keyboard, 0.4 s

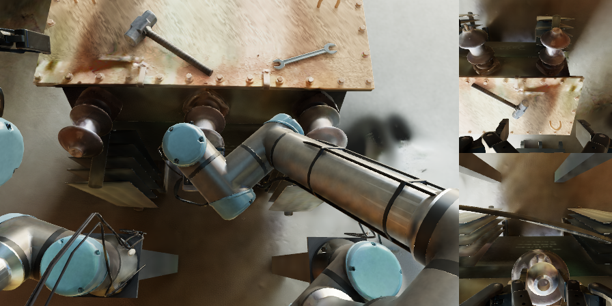R -72 829 271, 0 97 26, -100 0 3, 42. L -366 503 366, 1 88 48, -100 0 2, 88. Camera 883, 1 95 32, 100 -1 0

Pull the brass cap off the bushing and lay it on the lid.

R> d2 r2 w57 k2 l1 x40
